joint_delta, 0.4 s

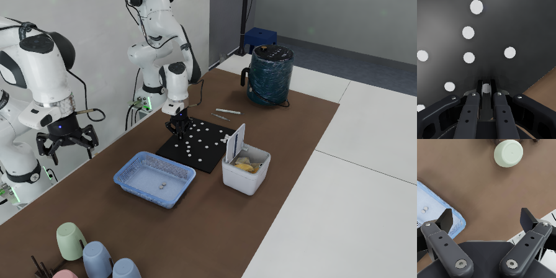R joints 1 -24 -6 -122 -2 99 38, 430 -444 321, 0 0 -100, -66 -75 0, 88. L joints -22 3 -18 -141 1 145 2, 385 119 24, 0 0 -100, -65 -76 0, 13. Camera 1109 -836 943, -40 68 -62, 85 52 1

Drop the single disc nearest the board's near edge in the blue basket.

L484454478582476379480487
